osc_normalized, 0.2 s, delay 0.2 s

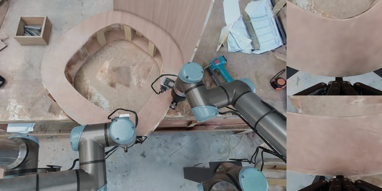R 357 -197 141, 0 0 -100, 87 -50 0, 0. L 173 30 142, -1 0 -100, 4 -100 0, 0. Camera 80 -16 999, 34 -3 -94, -3 -100 2

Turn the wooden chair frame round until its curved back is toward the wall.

[0.026, 0.008, 0.004, 0.000, 0.000, 0.000, 1.00, 0.022, 0.006, 0.003, 0.000, 0.000, 0.000, 1.00]
